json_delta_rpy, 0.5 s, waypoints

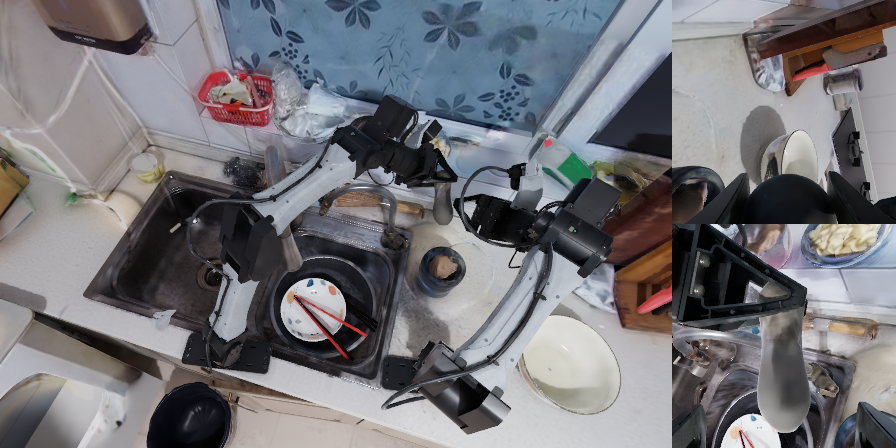R 250 -243 514, 70 46 -54, 23 -86 -45, 69. L 343 -205 473, 2 -90 -43, -32 -41 85, 36. Camera -155 -16 1065, 52 3 -85, 11 -99 3

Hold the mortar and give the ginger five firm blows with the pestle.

{"right": {"position": {"x": -1.3, "y": 3.5, "z": 37.9}, "rotation": {"roll": 6.3, "pitch": -4.1, "yaw": -2.2}, "grip": 0.72}, "left": {"position": {"x": 0.2, "y": 5.1, "z": 4.4}, "rotation": {"roll": 1.4, "pitch": 11.8, "yaw": 5.9}, "grip": 0.00}}
